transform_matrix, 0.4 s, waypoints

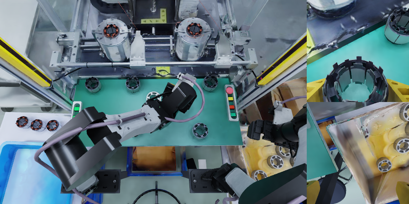R 146 -395 290, 6 -6 -100, -28 -96 4, 85. L 328 -108 277, 66 -36 -66, -50 -86 -3, 59. Camera 45 -3 944, 34 1 -94, -1 -100 -1
right matrix: 0.959 -0.278 0.060 0.146 -0.274 -0.960 -0.063 -0.395 0.075 0.044 -0.996 0.290; gripper: 0.085
left matrix: 0.558 -0.501 0.662 0.328 -0.348 -0.865 -0.362 -0.108 0.753 -0.029 -0.657 0.277; gripper: 0.059

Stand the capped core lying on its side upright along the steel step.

right matrix: 0.920 -0.321 0.226 0.176 -0.309 -0.947 -0.090 -0.365 0.242 0.013 -0.970 0.325; gripper: 0.086
left matrix: 0.410 -0.224 0.884 0.337 -0.094 -0.975 -0.203 -0.105 0.907 0.000 -0.421 0.276; gripper: 0.019
